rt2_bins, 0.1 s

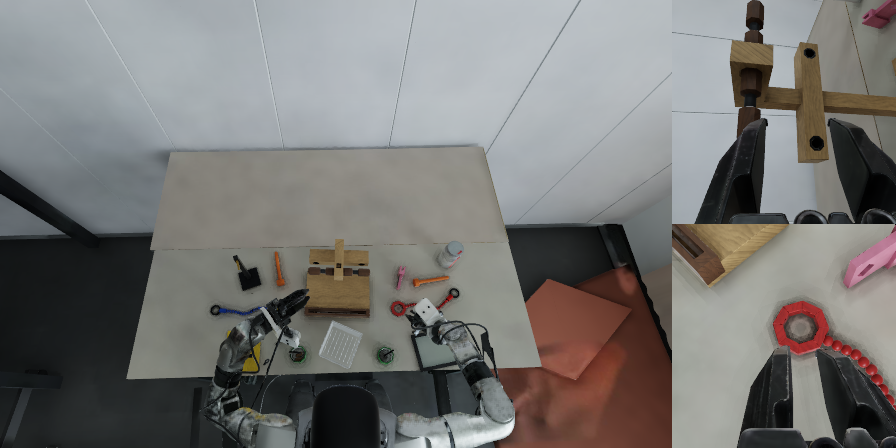R 302 -198 56, 50 51 -70, 71 -70 -1, 14. L 303 97 233, 62 -77 -12, -17 1 -99, 33. Camera 78 22 1104, 44 1 -90, 3 -100 1

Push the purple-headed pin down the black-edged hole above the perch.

0 128 128 128 128 128 128 208 123 133 119 131 142 135 150
